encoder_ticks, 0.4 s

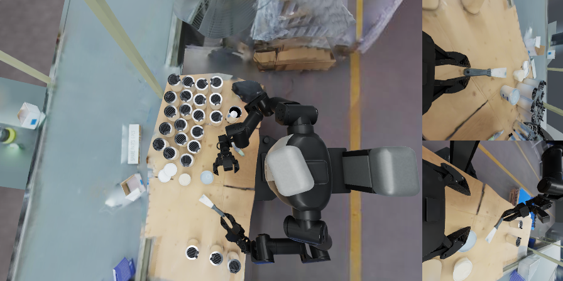R joints -10 -27 38 -133 25 51 80, 280 27 211, -8 67 -74, 99 11 0, 92. L joints 36 25 21 -126 1 39 -53, 299 288 110, 47 -51 -72, -64 -76 11, 25. Camera 370 -29 1425, 0 -12 -99, -100 2 0
1934,1737,2480,535,2330,2624,2956,92,2461,2330,2282,609,2057,2487,1442,25

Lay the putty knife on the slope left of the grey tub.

1934,1737,2480,535,2330,2624,2956,92,2405,2211,2286,616,2062,2600,1554,6
